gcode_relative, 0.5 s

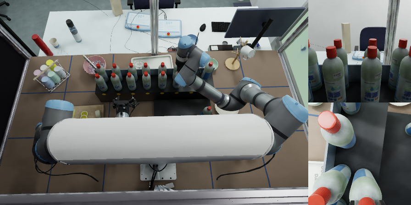R 543 -165 373, 0 0 -100, -99 -11 0, 39. L 394 206 340, 94 -1 -35, -1 -100 0, 87. Camera -149 16 1496, 39 0 -92, -3 -100 -1

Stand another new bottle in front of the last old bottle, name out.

T1 G91 G1 X0.1 Y-0.1 Z-1.6 A0.0 B0.0 C0.0 S0.3
T2 G91 G1 X0.0 Y0.0 Z0.0 A0.0 B0.0 C0.0 S87.8
